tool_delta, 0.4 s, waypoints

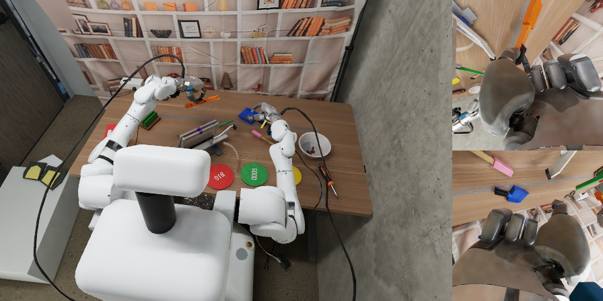R 119 915 925, -58 76 30, -50 -4 -87, 40, tips -67 -141 232, -62 -191 232, -31 -148 132, -10 -150 128, 9 -157 121. L -132 869 978, -3 98 18, 43 -15 89, 5, tips -52 163 212, -54 178 214, -28 156 122, -8 158 118, 12 163 109. Camera 1106, 0 79 61, 100 0 0

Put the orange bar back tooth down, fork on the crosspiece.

R437622434489461488503t500499500i500501500 L423463395502451486495i500500500m500500500
